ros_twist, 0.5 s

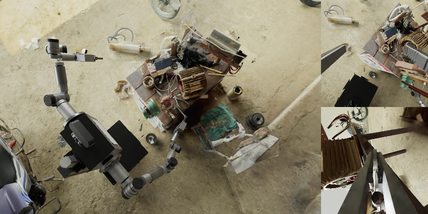R 645 -262 6, 90 29 -33, -36 4 -93, 5. L 362 415 558, 57 0 -82, 51 -79 35, 92. Camera 260 -331 1746, 16 17 -97, 73 -68 0

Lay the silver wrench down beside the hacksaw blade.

right_twist: {linear: {x: -0.004, y: -0.055, z: 0.002}, angular: {x: 0.00, y: 0.00, z: 0.00}}
right_gripper: {position: 0.000}
left_twist: {linear: {x: 0.000, y: 0.000, z: 0.000}, angular: {x: 0.00, y: 0.00, z: 0.00}}
left_gripper: {position: 0.092}
